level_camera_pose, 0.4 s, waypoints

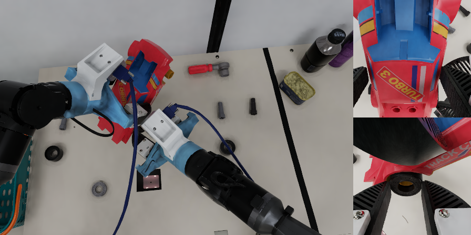R -78 556 171, -60 58 55, 68 1 73, 39. L -114 495 232, 39 81 44, 76 -1 -66, 93. Camera 723, -1 94 33, 100 1 0
R481639293440558555568501573039 L471624308539581544576499434093

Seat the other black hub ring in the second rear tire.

R480640293436550558568501574026 L472624307539581543575498434054
